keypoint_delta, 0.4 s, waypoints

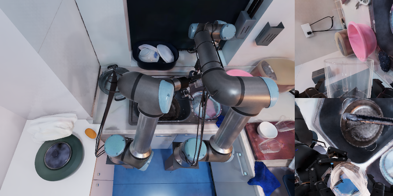R 338 789 613, -28 76 -58, 66 59 47, 69. L 354 799 590, 91 15 38, -26 93 26, 88. Camera 1004, 1 87 48, 100 -1 0

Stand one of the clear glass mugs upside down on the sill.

R503499501525528523475479486 L456496478498502500503506492
